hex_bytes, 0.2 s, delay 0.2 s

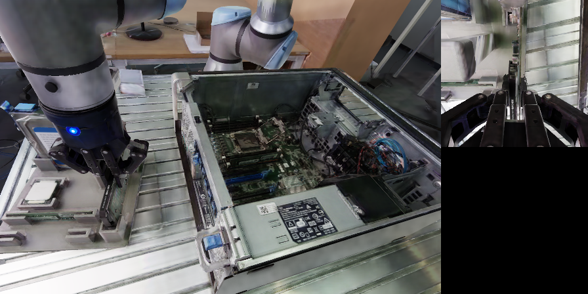R -145 325 214, 0 100 1, 100 0 9, 16. Camera 418, 9 72 69, 99 -12 0

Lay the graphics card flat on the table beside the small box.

80A8437847FC80979EFFD
